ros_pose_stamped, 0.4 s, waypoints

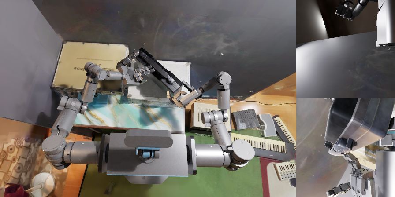R 447 -202 439, 84 53 -13, 51 -84 -19, 74, tips -103 -11 161, -151 -118 145, -121 -132 147, -51 -80 44, -35 -101 42. L 547 36 600, 33 -74 59, -31 -68 -67, 164, tips -105 7 160, -205 187 110, -177 207 116, -47 83 41, -28 103 41. Camera -13 3 1482, 34 0 -94, 2 -100 1
right_pose: {position: {x: 0.4466, y: -0.2020, z: 0.4391}, orientation: {x: -0.737, y: -0.142, z: -0.614, w: 0.244}}
right_gripper: {position: 0.0743}
right_thumb: {thumb_x: -0.1026, thumb_y: -0.0106, thumb_z: 0.1613}
right_index: {index_x: -0.1514, index_y: -0.1181, index_z: 0.1445}
right_middle: {middle_x: -0.1214, middle_y: -0.1316, middle_z: 0.1467}
right_ring: {ring_x: -0.0508, ring_y: -0.0797, ring_z: 0.0435}
right_little: {little_x: -0.0345, little_y: -0.1011, little_z: 0.0417}
left_pose: {position: {x: 0.5466, y: 0.0356, z: 0.6004}, orientation: {x: 0.219, y: -0.396, z: 0.889, w: 0.074}}
left_gripper: {position: 0.1644}
left_thumb: {thumb_x: -0.1048, thumb_y: 0.0075, thumb_z: 0.1600}
left_index: {index_x: -0.2052, index_y: 0.1873, index_z: 0.1099}
left_middle: {middle_x: -0.1775, middle_y: 0.2068, middle_z: 0.1160}
left_ring: {ring_x: -0.0465, ring_y: 0.0835, ring_z: 0.0410}
left_little: {little_x: -0.0284, little_y: 0.1035, little_z: 0.0410}

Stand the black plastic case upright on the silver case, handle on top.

right_pose: {position: {x: 0.4513, y: -0.2004, z: 0.4394}, orientation: {x: -0.746, y: -0.105, z: -0.609, w: 0.250}}
right_gripper: {position: 0.0600}
right_thumb: {thumb_x: -0.1020, thumb_y: -0.0107, thumb_z: 0.1613}
right_index: {index_x: -0.1513, index_y: -0.1180, index_z: 0.1445}
right_middle: {middle_x: -0.1213, middle_y: -0.1316, middle_z: 0.1479}
right_ring: {ring_x: -0.0509, ring_y: -0.0797, ring_z: 0.0431}
right_little: {little_x: -0.0350, little_y: -0.1014, little_z: 0.0403}
left_pose: {position: {x: 0.5607, y: 0.0286, z: 0.6032}, orientation: {x: 0.206, y: -0.401, z: 0.889, w: 0.082}}
left_gripper: {position: 0.1617}
left_thumb: {thumb_x: -0.1049, thumb_y: 0.0079, thumb_z: 0.1599}
left_index: {index_x: -0.2051, index_y: 0.1871, index_z: 0.1100}
left_middle: {middle_x: -0.1773, middle_y: 0.2068, middle_z: 0.1168}
left_ring: {ring_x: -0.0466, ring_y: 0.0836, ring_z: 0.0412}
left_little: {little_x: -0.0284, little_y: 0.1035, little_z: 0.0411}
